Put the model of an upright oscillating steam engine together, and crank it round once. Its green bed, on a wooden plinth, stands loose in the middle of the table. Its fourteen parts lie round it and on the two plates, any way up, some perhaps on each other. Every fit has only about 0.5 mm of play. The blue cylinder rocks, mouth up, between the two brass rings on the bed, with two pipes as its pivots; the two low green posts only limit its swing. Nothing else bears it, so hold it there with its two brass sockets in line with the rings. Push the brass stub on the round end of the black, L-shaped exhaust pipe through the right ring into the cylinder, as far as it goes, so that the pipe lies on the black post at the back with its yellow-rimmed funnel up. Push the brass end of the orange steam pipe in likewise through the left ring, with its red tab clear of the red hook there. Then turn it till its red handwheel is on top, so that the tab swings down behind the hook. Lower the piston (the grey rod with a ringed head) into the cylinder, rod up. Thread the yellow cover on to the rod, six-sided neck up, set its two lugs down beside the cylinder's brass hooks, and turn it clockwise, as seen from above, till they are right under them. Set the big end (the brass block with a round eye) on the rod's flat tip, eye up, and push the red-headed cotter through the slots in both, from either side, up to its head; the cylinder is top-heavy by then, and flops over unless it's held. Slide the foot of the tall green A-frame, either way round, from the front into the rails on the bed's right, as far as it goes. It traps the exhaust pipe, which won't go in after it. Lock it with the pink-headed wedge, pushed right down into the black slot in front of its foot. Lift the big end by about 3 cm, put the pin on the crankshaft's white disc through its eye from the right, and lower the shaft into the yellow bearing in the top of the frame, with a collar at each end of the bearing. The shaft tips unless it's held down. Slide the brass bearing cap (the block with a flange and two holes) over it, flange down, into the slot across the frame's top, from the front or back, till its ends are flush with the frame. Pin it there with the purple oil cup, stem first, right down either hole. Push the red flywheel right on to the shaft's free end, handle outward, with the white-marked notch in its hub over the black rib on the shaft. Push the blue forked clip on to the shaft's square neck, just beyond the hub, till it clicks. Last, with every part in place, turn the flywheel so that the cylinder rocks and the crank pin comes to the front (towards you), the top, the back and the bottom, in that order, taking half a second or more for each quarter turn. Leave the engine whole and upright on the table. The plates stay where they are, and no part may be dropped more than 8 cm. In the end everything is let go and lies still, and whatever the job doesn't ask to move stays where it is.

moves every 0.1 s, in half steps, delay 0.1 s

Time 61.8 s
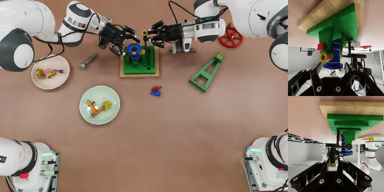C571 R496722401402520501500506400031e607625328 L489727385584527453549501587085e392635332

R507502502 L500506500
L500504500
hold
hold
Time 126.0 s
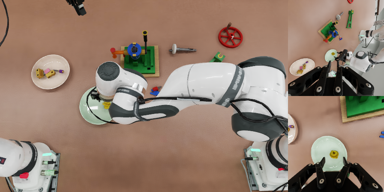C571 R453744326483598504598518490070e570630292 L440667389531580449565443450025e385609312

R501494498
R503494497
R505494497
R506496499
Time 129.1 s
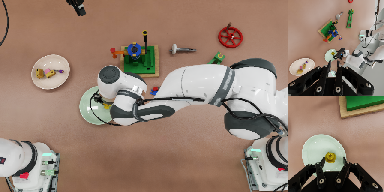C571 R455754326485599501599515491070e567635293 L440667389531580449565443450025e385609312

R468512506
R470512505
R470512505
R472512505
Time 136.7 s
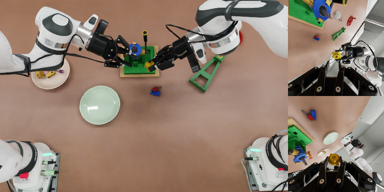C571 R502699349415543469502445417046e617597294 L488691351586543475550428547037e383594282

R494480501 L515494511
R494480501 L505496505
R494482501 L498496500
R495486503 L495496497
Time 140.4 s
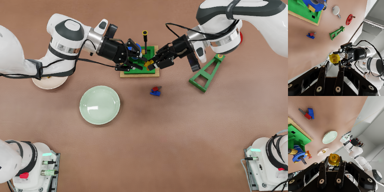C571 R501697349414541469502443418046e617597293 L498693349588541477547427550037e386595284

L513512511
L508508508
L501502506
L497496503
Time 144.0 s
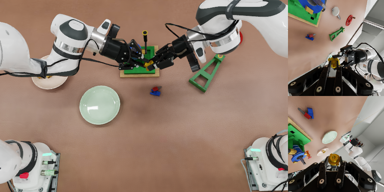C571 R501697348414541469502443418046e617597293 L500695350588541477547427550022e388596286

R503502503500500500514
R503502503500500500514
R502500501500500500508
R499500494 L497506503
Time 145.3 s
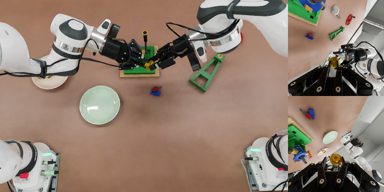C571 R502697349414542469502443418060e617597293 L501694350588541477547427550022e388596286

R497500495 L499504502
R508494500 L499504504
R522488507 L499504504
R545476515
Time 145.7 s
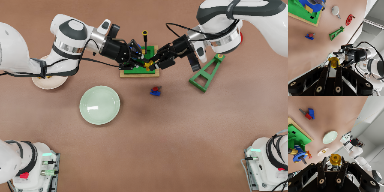C571 R502697349415542469502443418060e618597293 L500694350588541477547427550022e388596286

R566464523
R571458521
R568458518
R547466507
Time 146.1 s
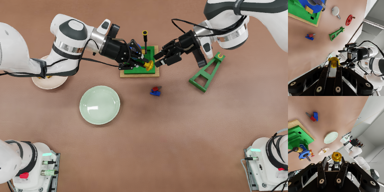C571 R509695353415542469503444417060e620596292 L500694350588541477547427550022e388596286

R528476497
R515484492
R510488491
R508488492
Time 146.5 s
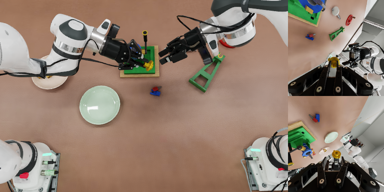C571 R512693354414542469503444417060e621595290 L500694350588541477547427550022e388596286

R509488496
R508490498
R506494500
R504498501
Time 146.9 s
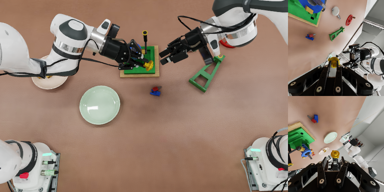C571 R513691353414541469502443418060e622595289 L500694350588541477547427550022e388596286

hold
hold
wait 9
L498498509508506506490
L494498516514510515490
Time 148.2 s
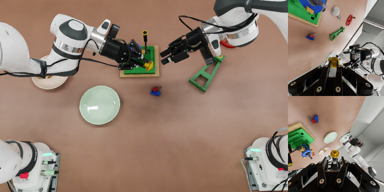C571 R514691353414541469502443418060e622595288 L500695350588542477548427549022e388596286

L489494532524516529490
L486488543531518540490
L483480554539522550490
L484476558545524555490
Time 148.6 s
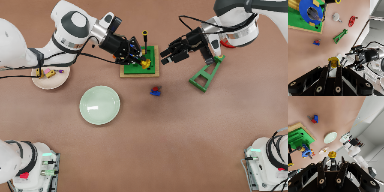C571 R514691353414541469502443418060e622595288 L496696355577559475564430533022e388596286

L484474560549526556490
L482476560549528556490
L483484562550530558490
L482490567550530558490
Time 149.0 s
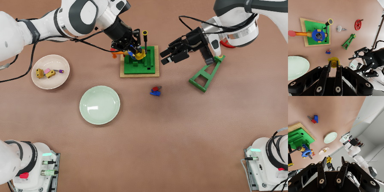C571 R514691353414541469502443418060e622595288 L491693364550585484587450503022e389596286

L484504566548530558490
L486512566546530559490
R497498503 L489528561540526552490
R497498503 L491538556535522547490
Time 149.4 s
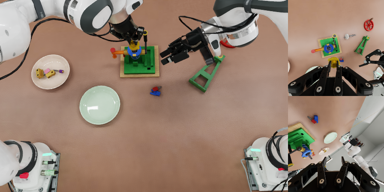C571 R514691353414541469502443418060e622595289 L487693375519598505596483476022e393598288

L496548540522514531490
L497552528513506519490
L500552516504502509490
L501546514
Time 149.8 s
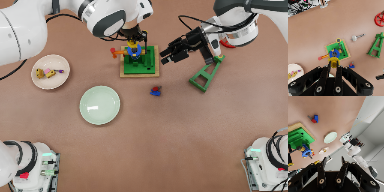C571 R513691353414541469502443418060e622595289 L485701381503599516594503467022e399601291

L504528509
L505514505
L506500500
L508494498
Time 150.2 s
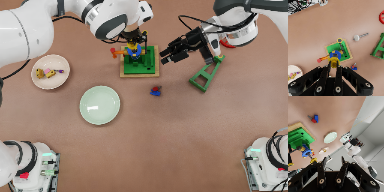C571 R513691353414541469502443418060e622595289 L485706383502599516594504467022e401603294

L508494498
L505494497
L505496497
L503496497
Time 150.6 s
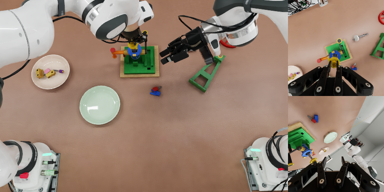C571 R513691353414541469502443418060e622595289 L485706383502599517594504466022e401603293

hold
hold
hold
hold
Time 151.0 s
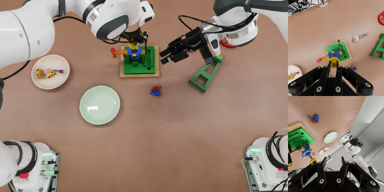C571 R513691353414541469502443418060e622595289 L486706382502598517594504467022e401603293

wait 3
L498502499
L500506500
L500506500
L500508500
L500508500
L498510500
L498512500
L499514502
L499518502
L500522502
L500520502
L500518502
L500516502
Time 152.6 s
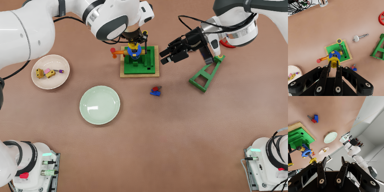C571 R513691353414541469502443418060e622595289 L486706383502598517594504467022e401603293

L500514502
L500514502
L500512500
L500510500
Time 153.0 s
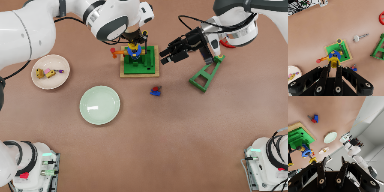C571 R513691353414541469502443418060e622595289 L486707383502598517594504467022e401603294

L500504500
hold
hold
hold
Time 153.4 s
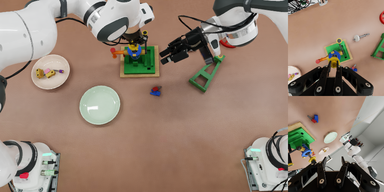C571 R513691353414541469502443418060e622595289 L486709383502598517594504467022e402603294

L499508502
L499518504
L500528506
L500536506
L500540508
L500538508
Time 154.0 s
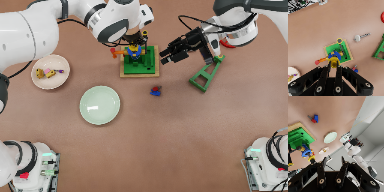C571 R513691353414541469502443418060e622595289 L486712384502598517594504467022e403604295

L500536508
L500534506
L499524504
L499522504
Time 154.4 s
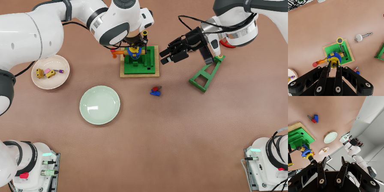C571 R513691353414541469502443418060e622595289 L486717385502598517594504467022e404606297

L499518504
L499518504
L499518504
L499518504
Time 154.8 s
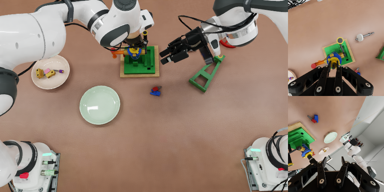C571 R513691353414541469502443418060e622595289 L486720385502598517594504467022e405607298

L497518505
L499514502
L498510500
L498506500
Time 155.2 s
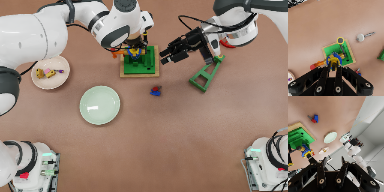C571 R513691353414541469502443418060e622595289 L486721386502598518594504467022e406607299

L498506500
L498506500
L498506500
L498506500
L498506499
L498506499
L498504499
L498504499
L498504499
L498504499
L498502500500512502490
L498500500501522504490
L498502500500536506490
L498502500500542508490
L498502500500546508490
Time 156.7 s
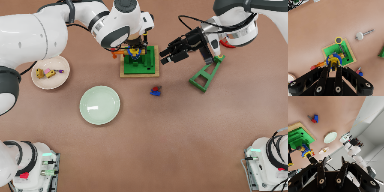C571 R513691353414541469502443418060e622595289 L486722386502598518591505459022e406607299

L498502500501548510490
L498502500499548511490
L498502500499548511490
L498502500499548511490
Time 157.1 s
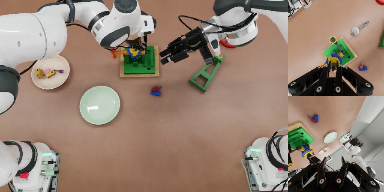C571 R513691353414541469502443418060e622595289 L486722386502598518580509440022e405607299

L498502500499548511490
L498502500499548511490
L498502500499548511490
L498502500499546511490
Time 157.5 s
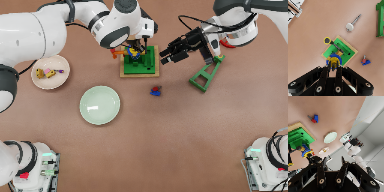C571 R513691353414541469502443418060e622595289 L486722385502598518564512424022e404607300

L498502500499544511490
L498502500498530509490
L497502503498520507490
L497502503497512505490
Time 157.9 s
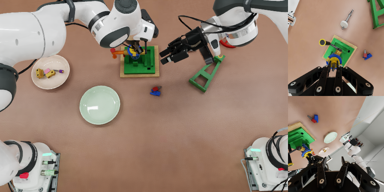C571 R513691353414541469502443418060e622595289 L486722385502598518550514415022e404607300

L497502503497510505490
L497502503497508505490
L497502503497508505490
L497502503497508505490
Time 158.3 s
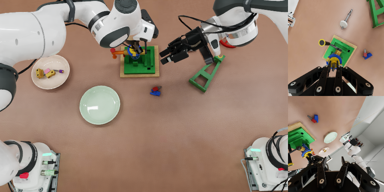C571 R513691353414541469502443418060e622595289 L486722385502598517549514414022e404608300

L499502502497506503490
hold
hold
hold
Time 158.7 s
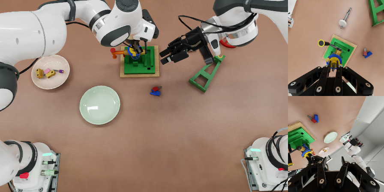C571 R513691353414541469502443418060e622595289 L486722385501599516546514412022e404608301

hold
hold
L498502500500500500526
L498502500500500500526
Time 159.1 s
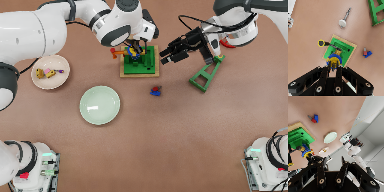C571 R513691353414541469502443418060e622595289 L486722385501599516546514412022e404608301

L498502500500500500526
L500498502501498498519
L508488500503496497505
L510486498
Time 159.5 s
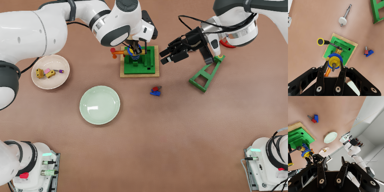C571 R513691353414541469502443418060e622595289 L485724386500599515544514411048e404609302

L510486498
L510488498
L508488498
L501490498
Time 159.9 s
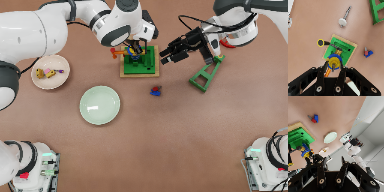C571 R513691353414541469502443418060e622595289 L486723386501599516545514412048e405609302

L498492499
L494494500
L494494500
L493496498
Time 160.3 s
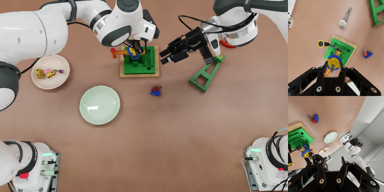C571 R513691353414541469502443418060e622595289 L487722386501599516546514412048e405609301

L493498498
L495502495
L494486491
L495468489
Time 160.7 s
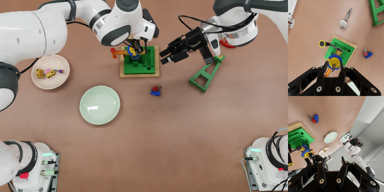C571 R513691353414541469502443418060e622595289 L487722386501599517546515412048e404608301

L490432484498496500500
L484404477498490500500
L454410472496462499500
L429428471493436498500
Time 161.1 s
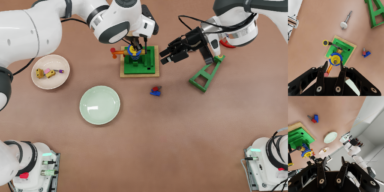C571 R513691353414541469502443418060e622595289 L485713385500598518549516414048e402605298

L406460470493416496500
L396486471492408494500
L396504471492406492500
L399510468492406492500
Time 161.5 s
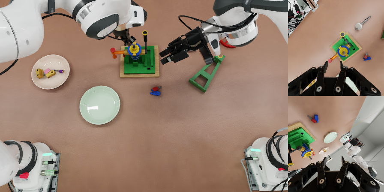C571 R513691353414541469502443418060e622595289 L471705384493598518580516442048e396600291

L403512467494404491500
L405512466494404491500
L405514468496404491500
L405516468496404493500
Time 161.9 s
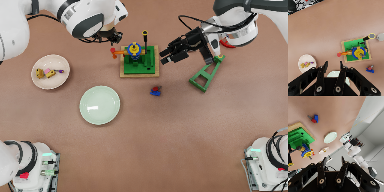C571 R513691353414541469502443418060e622595289 L454707383487598515598515489048e391597288

L406520470496404493500
L408522470498404492500
L408524472499404494500
L407526474500404494500
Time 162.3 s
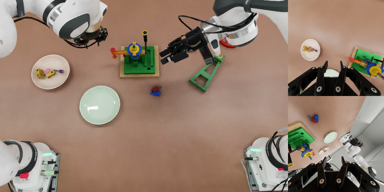C571 R513691353414541469502443418060e622595289 L437710382482598510591513539048e387596285

L407528476501404496500
L405530477503404495500
L406532478503404497500
L406534480503406497500
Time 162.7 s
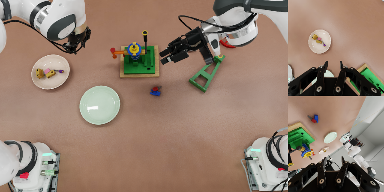C571 R513691353414541469502443418060e622595289 L421715380478598503560511579048e383595285

L409538484506406499500
L410540486508406498500
L410546488508404500500
L408550488508404500500
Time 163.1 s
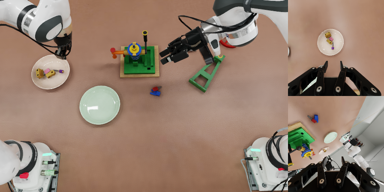C571 R513691353414541469502443418060e622595289 L404722377476597496514508599048e381595285

L408558488509404502500
L407568491509406504500
L416580492507414504500
L424592494505422505500
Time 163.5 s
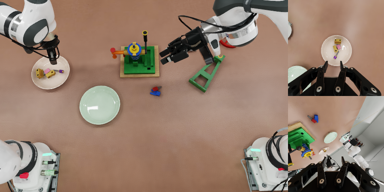C571 R513691353414541469502443418060e622595289 L387729374477597490465502594048e378595287

L452592498502448501500
L476590502500470498500e515526566
L500566506499486496500e511522553
L511542510499492496500
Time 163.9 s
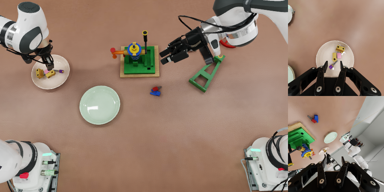C571 R513691353414541469502443418060e622595289 L377740372477596486442498581048e379597292

L516522513499496496500
L516512513
L514508513
L512508514
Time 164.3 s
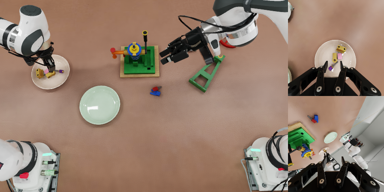C571 R513691353414541469502443418060e622595289 L377743371477596486441498581048e379598295

L512508514
L509510512
L506510509
L503508503
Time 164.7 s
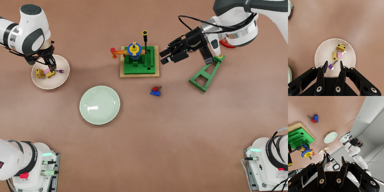C571 R513691353414541469502443418060e622595289 L378743373479597486440498580048e379598295

L500504502
hold
hold
L500496498
